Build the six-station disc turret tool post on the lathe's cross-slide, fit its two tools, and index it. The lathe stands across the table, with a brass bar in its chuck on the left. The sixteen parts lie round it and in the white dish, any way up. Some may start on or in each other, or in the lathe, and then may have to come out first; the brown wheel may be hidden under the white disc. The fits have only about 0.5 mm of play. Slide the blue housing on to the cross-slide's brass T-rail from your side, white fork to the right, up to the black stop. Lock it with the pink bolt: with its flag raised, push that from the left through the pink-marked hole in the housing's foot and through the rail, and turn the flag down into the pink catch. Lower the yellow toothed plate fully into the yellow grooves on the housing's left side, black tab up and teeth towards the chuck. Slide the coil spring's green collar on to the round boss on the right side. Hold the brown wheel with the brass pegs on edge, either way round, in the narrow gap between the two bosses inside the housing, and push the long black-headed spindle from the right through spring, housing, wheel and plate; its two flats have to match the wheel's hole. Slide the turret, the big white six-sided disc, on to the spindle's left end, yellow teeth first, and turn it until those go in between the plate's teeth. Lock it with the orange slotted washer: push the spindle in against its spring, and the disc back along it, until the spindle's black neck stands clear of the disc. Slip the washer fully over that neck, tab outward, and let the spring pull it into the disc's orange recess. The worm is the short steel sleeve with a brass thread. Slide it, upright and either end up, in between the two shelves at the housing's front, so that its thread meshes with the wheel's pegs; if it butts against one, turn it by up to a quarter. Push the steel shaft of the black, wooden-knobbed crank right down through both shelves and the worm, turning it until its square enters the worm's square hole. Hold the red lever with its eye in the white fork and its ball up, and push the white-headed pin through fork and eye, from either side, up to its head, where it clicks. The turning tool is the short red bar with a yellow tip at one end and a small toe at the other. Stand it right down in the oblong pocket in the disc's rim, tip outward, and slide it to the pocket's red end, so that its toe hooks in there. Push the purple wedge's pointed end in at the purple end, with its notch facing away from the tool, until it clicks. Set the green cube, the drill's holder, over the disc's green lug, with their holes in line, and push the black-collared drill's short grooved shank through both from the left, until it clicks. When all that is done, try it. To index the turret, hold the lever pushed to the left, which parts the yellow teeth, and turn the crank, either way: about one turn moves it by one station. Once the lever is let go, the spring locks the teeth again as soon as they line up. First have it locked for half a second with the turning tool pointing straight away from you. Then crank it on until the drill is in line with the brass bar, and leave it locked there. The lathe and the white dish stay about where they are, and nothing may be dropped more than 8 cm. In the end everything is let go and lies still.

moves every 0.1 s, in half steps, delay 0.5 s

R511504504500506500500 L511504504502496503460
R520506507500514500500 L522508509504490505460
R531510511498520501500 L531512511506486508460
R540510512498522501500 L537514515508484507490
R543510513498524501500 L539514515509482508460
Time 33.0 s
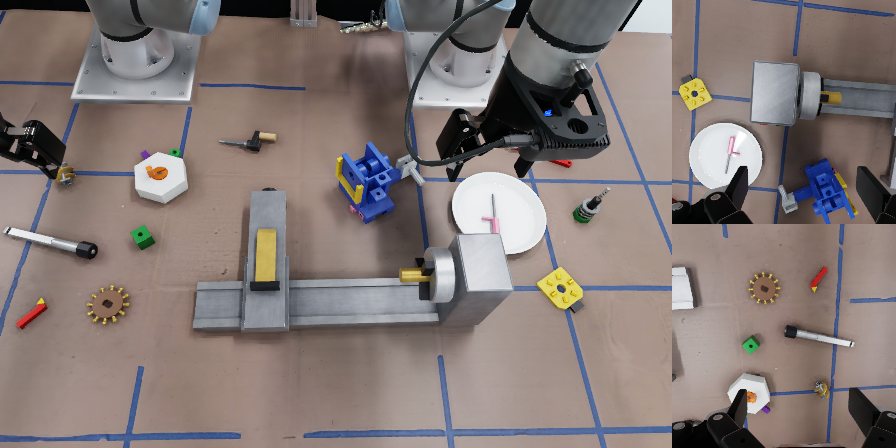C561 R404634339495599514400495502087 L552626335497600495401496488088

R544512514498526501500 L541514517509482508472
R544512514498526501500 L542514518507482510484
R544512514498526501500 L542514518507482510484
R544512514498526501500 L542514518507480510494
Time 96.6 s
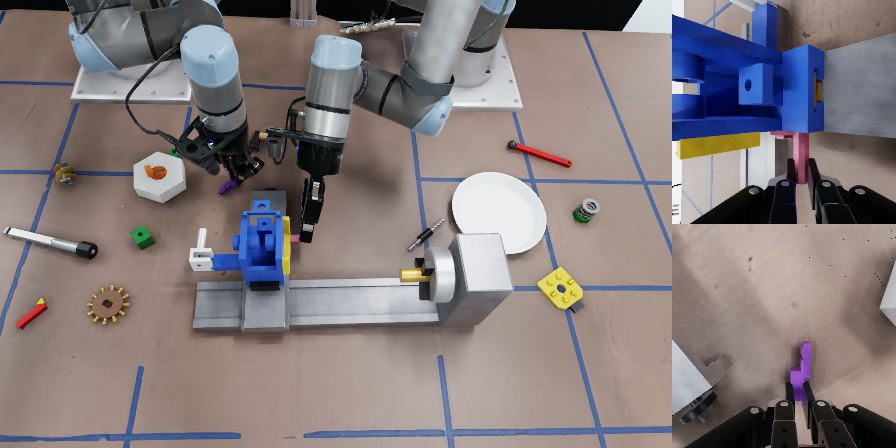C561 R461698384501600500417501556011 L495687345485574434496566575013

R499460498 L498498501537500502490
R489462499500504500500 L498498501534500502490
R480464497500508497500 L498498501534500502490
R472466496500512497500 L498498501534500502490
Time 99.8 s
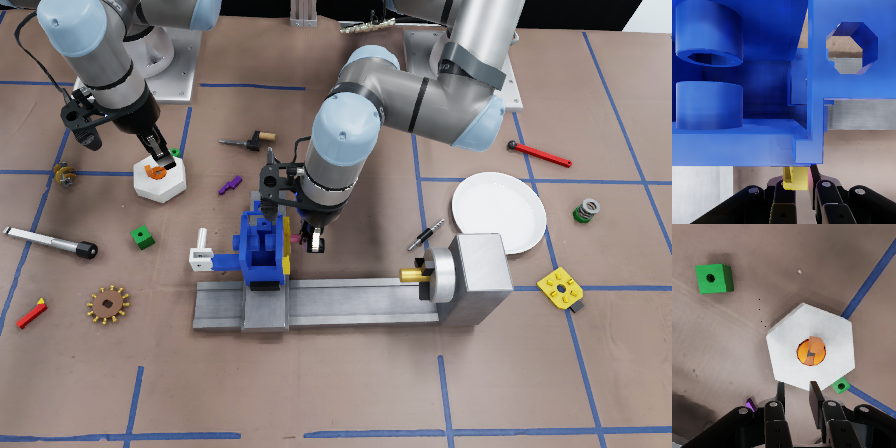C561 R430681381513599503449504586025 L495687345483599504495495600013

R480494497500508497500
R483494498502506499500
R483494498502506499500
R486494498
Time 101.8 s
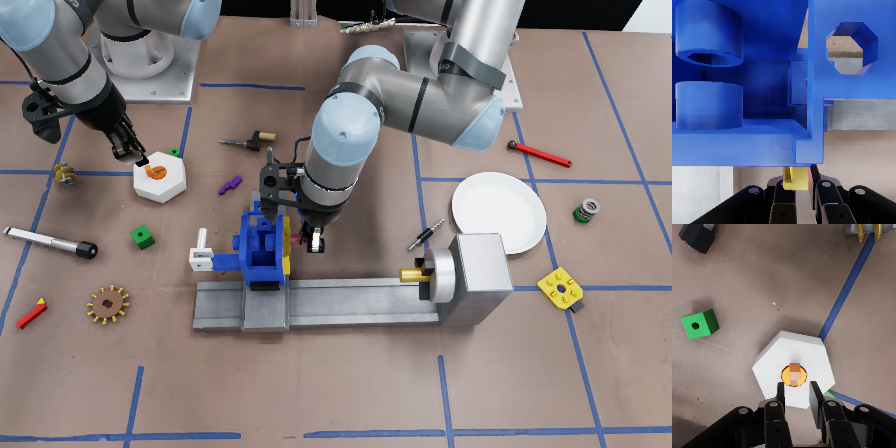C561 R421678380517598504461503592025 L495687345483599504495495600013

hold
hold
hold
R500512500502502499500 L499500498501500502514
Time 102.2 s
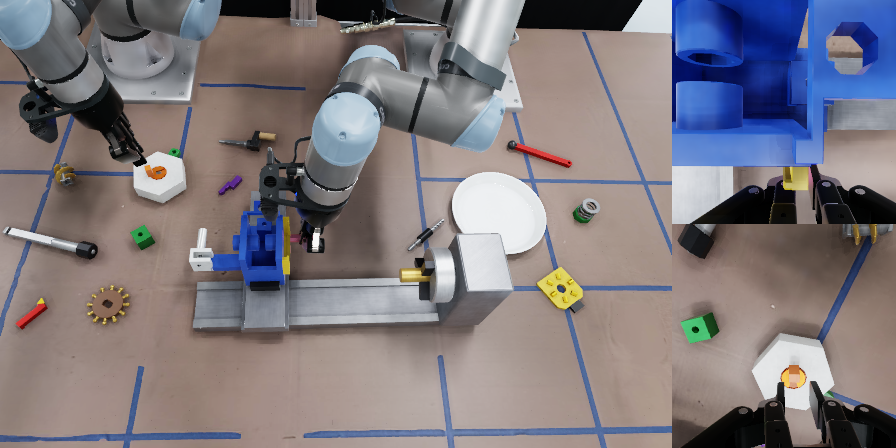C561 R420678380517599503463503593025 L495687345483599504495495600013

R503524500 L499500498501500502512
R504536499505502496500 L499500498501500502512
R506538501 L499500498498500501512
R507540502 L500500500500500500506
R508542504
R510546503
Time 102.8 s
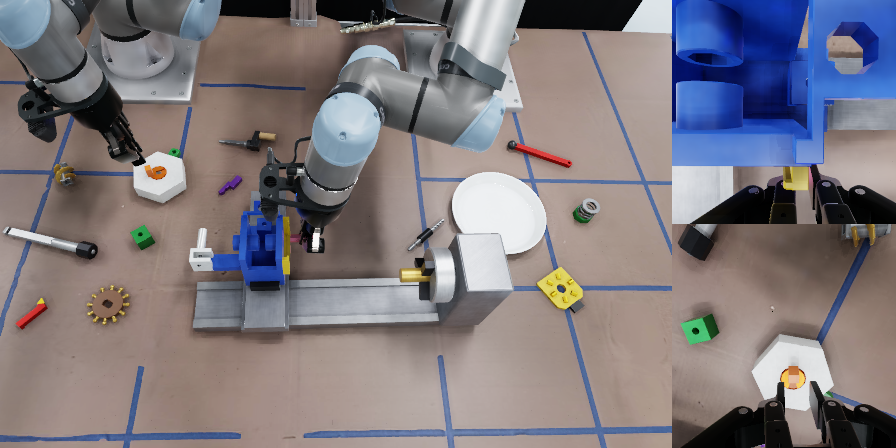C561 R420678380517599503463503593025 L495687345483598504495495600013

R510542503
R508534504 L504490502
R507526502 L506478501
R505520504 L507466500
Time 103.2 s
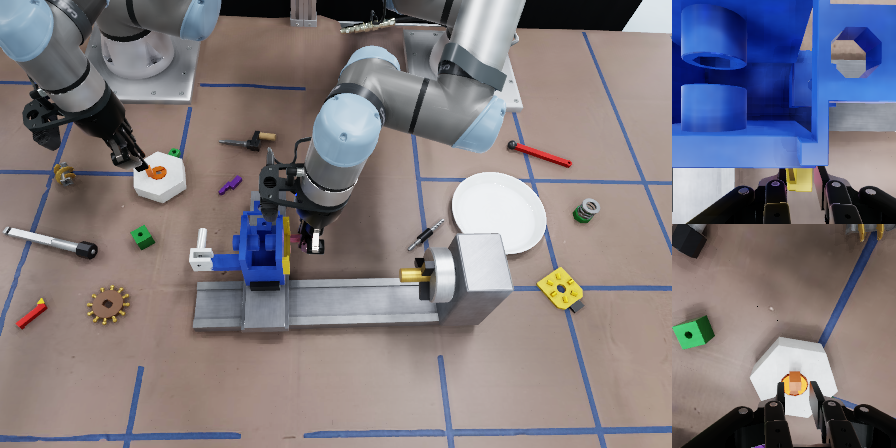C561 R420682380518598505463502593025 L494687345483598504495495600025

R504516502 L508456497
R504512502500500500475 L508452494
R504508502500500500475 L509450495
R504506502500500500475 L509448495
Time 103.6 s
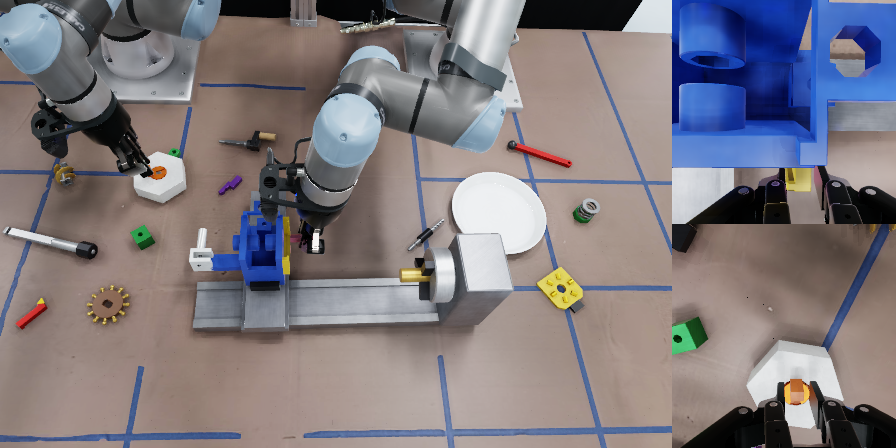C561 R421687380518598505464502593025 L495687345483598504495495600025

R502504503 L509450495
R502504503502500499482 L515452493498504501516
R501502502502500499488 L521454491500506503516
R502502503502500499488 L525456490500506503516
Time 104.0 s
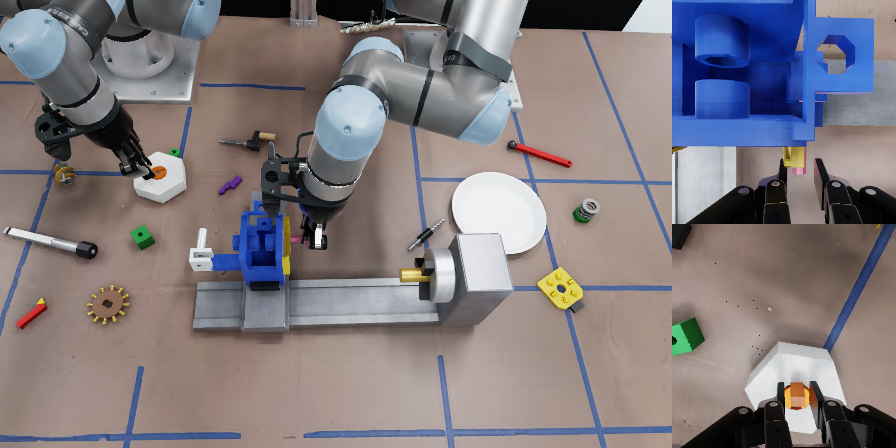C561 R421688380518598505464502593025 L496682345483598505495494600025

R502502503502500499488 L527460492500506503516
R502502503 L530462490500506503505
R502502503 L533464490501508504500
R502502503 L534466489501508504500
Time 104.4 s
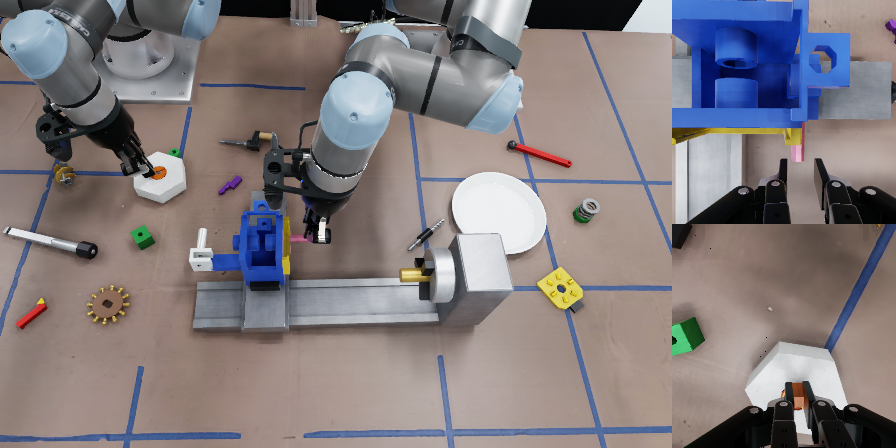C561 R421688380518598505464502593012 L497677345483598505496495600025

R502502503 L534466489501508504500
R501502502 L534466489501508504500
R501502502 L535466490501508504500
R501502502 L537466489501510504500
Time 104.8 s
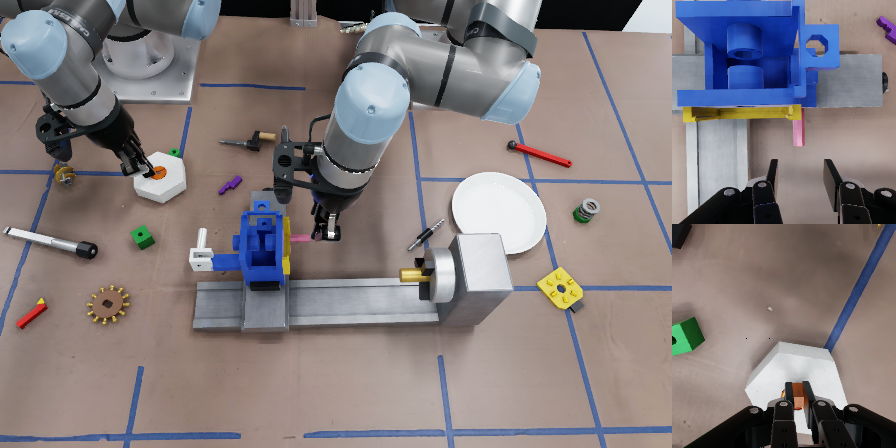C561 R421688380518598505464502593012 L501673344482598506499494600041

R502502503 L535468490501510504500
R502502503 L536468488501510504500
R502502503 L536468488499508506500
R502502503 L536466488499508506500
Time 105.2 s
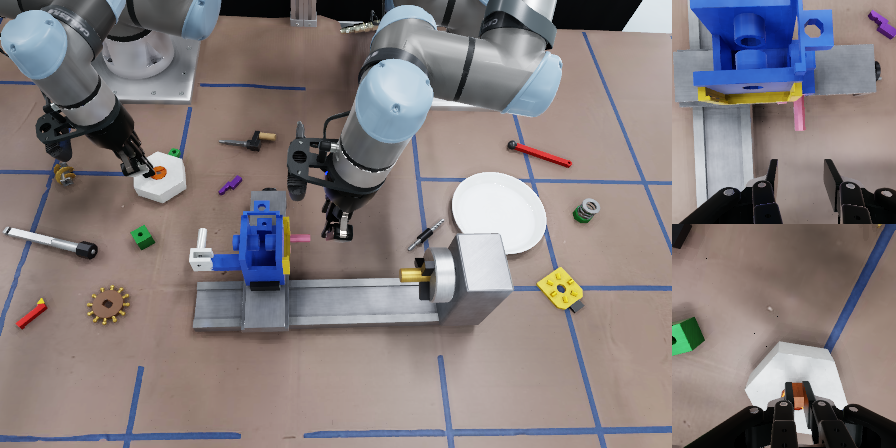C561 R421688380518598505464502593012 L505669343480598507502493600041

R502502503 L534468489500508503500
R502502503 L535466490500508503500
R501502502 L537468489500510503500
R502502503 L537466489501510504500
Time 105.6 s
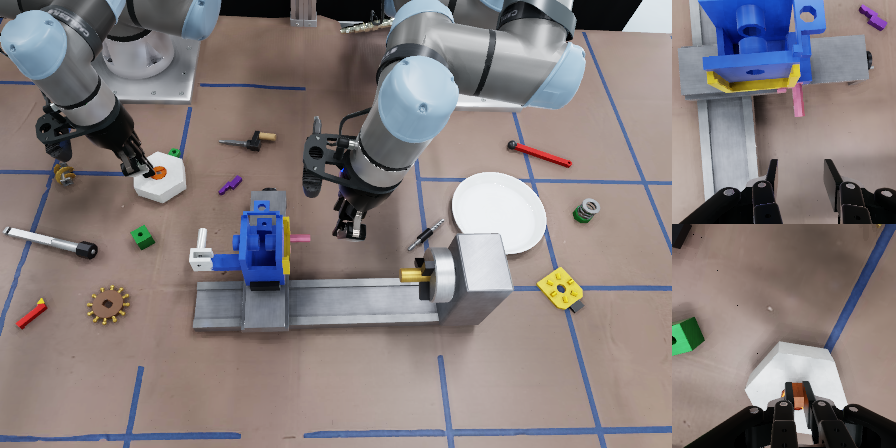C561 R421688380518598505464502593012 L510666342479597509507493599041

R502502503 L537468489501510504500
R502502503 L537468489501508504500
R502502503 L537470489501508504500
R501502502 L539470488501508504500
